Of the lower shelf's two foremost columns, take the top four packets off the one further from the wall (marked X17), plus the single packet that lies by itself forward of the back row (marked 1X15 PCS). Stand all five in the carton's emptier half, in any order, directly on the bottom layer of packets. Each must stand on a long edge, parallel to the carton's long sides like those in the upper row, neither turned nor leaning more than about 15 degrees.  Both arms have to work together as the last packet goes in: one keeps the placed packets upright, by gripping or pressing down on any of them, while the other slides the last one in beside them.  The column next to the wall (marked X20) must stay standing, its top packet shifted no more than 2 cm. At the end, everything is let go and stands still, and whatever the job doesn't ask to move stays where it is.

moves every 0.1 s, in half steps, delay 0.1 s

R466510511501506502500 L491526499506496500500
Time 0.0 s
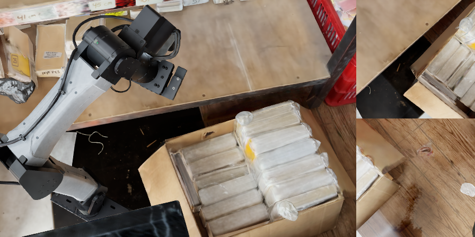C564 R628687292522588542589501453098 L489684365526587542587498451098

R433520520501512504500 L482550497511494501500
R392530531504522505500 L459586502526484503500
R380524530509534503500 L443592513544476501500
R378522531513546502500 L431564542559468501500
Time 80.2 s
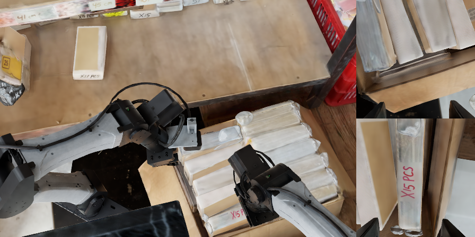C564 R544746306499600508536508407049 L498735338542591502507499400050

done
